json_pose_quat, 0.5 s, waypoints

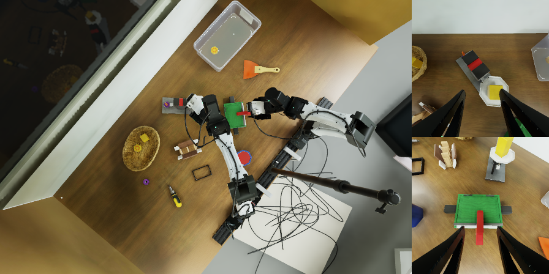R 281 -126 121, 51 50 -70, 73 -68 5, 49. L 484 30 174, 67 1 -74, 1 -100 0, 53. Camera 314 157 1424, 4 -5 -100, -77 -64 0
{"right": {"position": [0.281, -0.126, 0.121], "rotation": [0.133, -0.842, -0.374, -0.364], "gripper": 0.049}, "left": {"position": [0.484, 0.030, 0.174], "rotation": [0.003, -0.934, -0.006, -0.358], "gripper": 0.053}}

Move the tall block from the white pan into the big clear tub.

{"right": {"position": [0.428, -0.026, 0.160], "rotation": [0.037, -0.940, -0.093, -0.327], "gripper": 0.050}, "left": {"position": [0.438, 0.215, 0.182], "rotation": [0.058, -0.939, -0.173, -0.293], "gripper": 0.054}}
